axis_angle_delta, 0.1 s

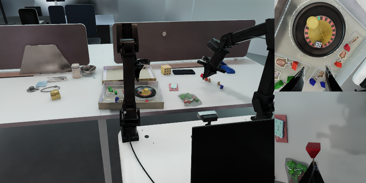R 329 -168 89, 21 31 -93, -18 -92 -35, 1. L 344 229 101, -21 -17 -96, -87 -41 26, 34. Camera -619 366 559, 87 -13 -48, -15 -99 0

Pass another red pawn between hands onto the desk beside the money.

right position: 0.3 -3.0 -0.4; rotation: -0.75 0.45 0.49 7.2; gripper: 0.0
left position: 0.5 3.7 -0.8; rotation: 0.38 -0.52 -0.77 6.6; gripper: 3.4
